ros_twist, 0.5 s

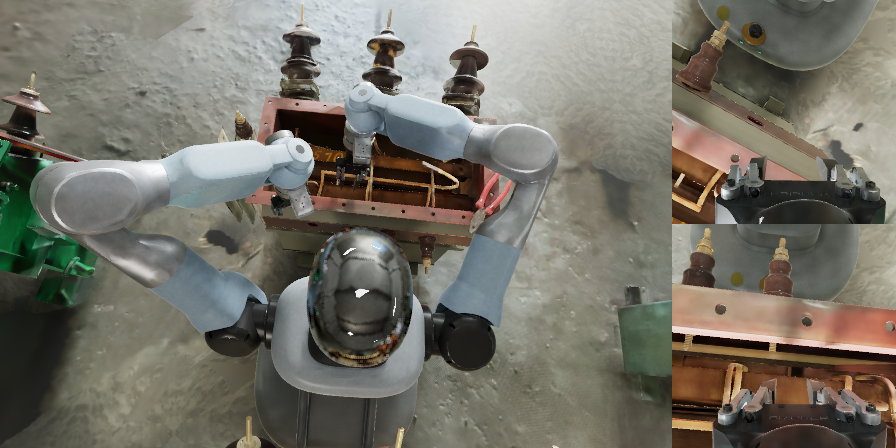R 400 15 640, -26 8 -96, -5 99 10, 32. L 299 159 705, 2 7 -100, -46 89 6, 53. Camera -42 33 1701, 30 1 -95, 7 -100 2

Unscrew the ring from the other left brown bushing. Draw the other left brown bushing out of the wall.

right_twist: {linear: {x: -0.009, y: -0.024, z: -0.004}, angular: {x: -0.06, y: 0.18, z: -0.07}}
right_gripper: {position: 0.032}
left_twist: {linear: {x: -0.020, y: -0.050, z: -0.018}, angular: {x: 0.01, y: -0.02, z: -0.17}}
left_gripper: {position: 0.054}
